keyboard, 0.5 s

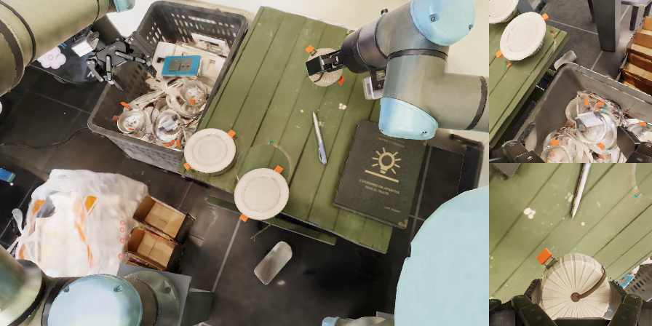R 118 629 457, -35 85 39, -91 -21 -36, 77. L -318 684 481, 37 86 -35, -93 32 -19, 88. Camera 765, -9 93 36, 100 9 0

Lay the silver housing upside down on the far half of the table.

R> d74 f68 w10 k19 l17 x40 L> a72 f75 w2 i15 q10 j19
